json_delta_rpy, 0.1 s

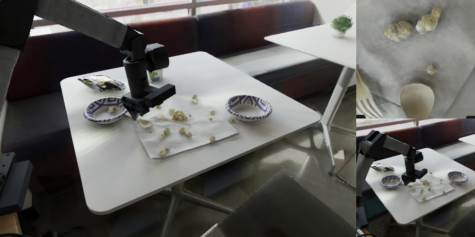R 374 159 26, 7 -5 -100, -86 -52 -3, 28. Camera 318 -465 443, 24 78 -58, 95 -31 -2

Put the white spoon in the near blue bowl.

{"arm": {"position": {"x": -0.1, "y": 0.4, "z": -1.0}, "rotation": {"roll": -0.1, "pitch": 0.2, "yaw": -0.1}}}
